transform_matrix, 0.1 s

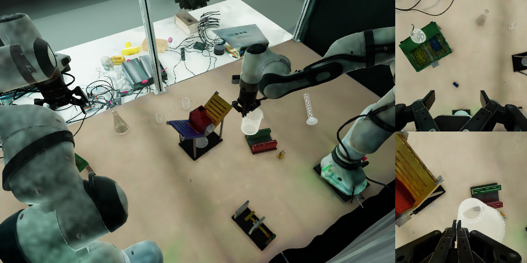R 365 -178 276, 0 -1 -100, -44 -90 1, 4. L 514 494 498, -6 0 -100, -4 -100 0, 88. Camera -189 381 1154, 52 -29 -80, -49 -87 0
right matrix: 0.900 -0.435 -0.004 0.365 -0.435 -0.900 -0.013 -0.178 0.002 0.013 -1.000 0.276; gripper: 0.004
left matrix: 0.997 -0.040 -0.060 0.514 -0.040 -0.999 -0.001 0.494 -0.060 0.003 -0.998 0.498; gripper: 0.088

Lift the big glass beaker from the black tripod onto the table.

right matrix: 0.877 -0.480 0.000 0.346 -0.480 -0.877 -0.005 -0.149 0.003 0.004 -1.000 0.265; gripper: 0.000
